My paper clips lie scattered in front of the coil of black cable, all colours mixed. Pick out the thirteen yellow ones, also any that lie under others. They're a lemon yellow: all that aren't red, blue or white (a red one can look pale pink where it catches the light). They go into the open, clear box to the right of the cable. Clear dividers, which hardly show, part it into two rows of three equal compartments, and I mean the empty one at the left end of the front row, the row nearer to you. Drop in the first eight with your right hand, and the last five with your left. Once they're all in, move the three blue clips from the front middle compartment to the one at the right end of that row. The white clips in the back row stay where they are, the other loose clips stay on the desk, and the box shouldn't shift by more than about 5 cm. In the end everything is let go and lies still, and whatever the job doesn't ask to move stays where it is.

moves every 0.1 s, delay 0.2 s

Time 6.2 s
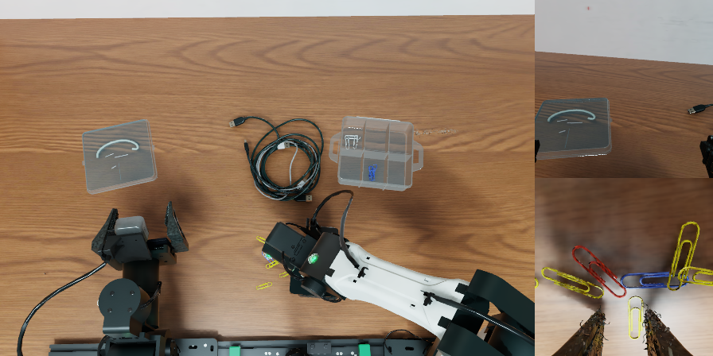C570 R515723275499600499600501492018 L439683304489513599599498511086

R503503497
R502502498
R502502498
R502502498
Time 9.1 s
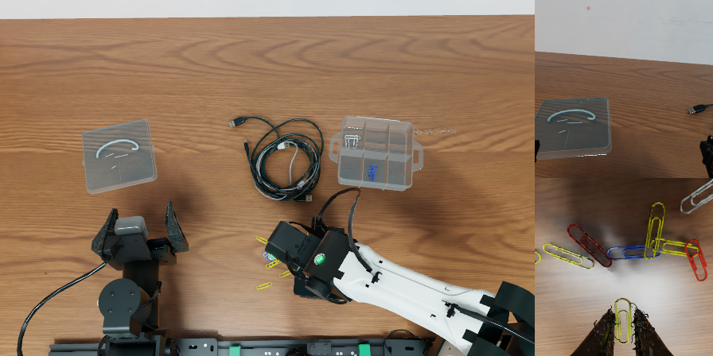C570 R517717274500600498600500490007 L439683304489513599599498511086

hold
hold
R503495508
R506489517500501500493
R508485530
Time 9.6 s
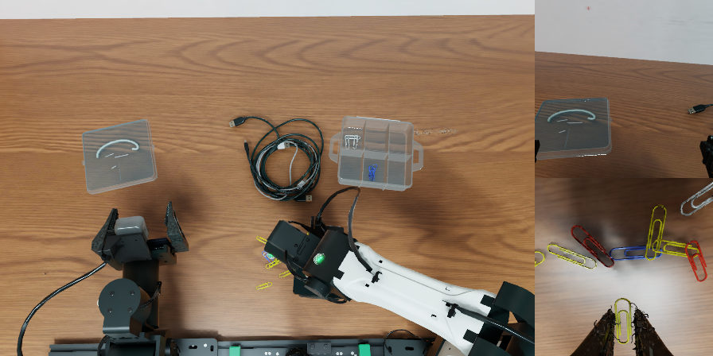C570 R517716274500600499600499491007 L439683304489513599599498511086

R512485539
R513487542
R510495528
R511499527
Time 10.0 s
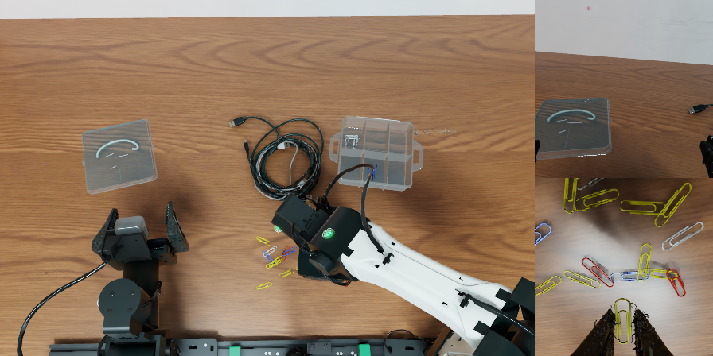C570 R519710283499600500599501489007 L439683304489513599599498511086

R514499530497499498493
R516497540
R512500530
R512502529498499499493
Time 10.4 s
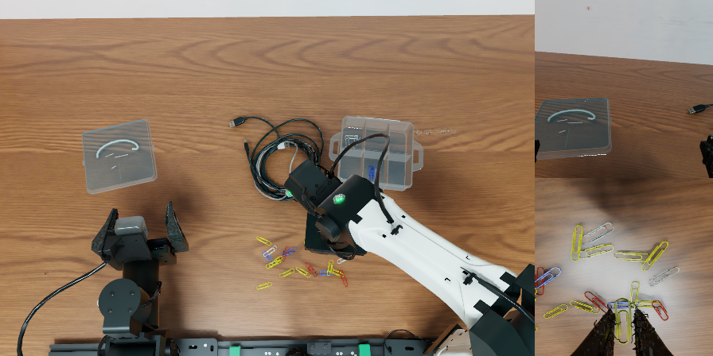C570 R522706294499600500599501489007 L439683304489513599599498511086

R513502532
R516502541
R513504530498500499493
R513505530
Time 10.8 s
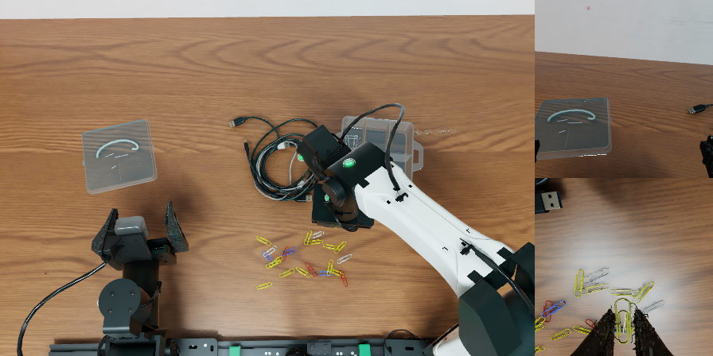C570 R525705303499600500599501489007 L439683304489513599599498511086

R514505532498500499493
R516506539
R514507528
R512508524497501500493
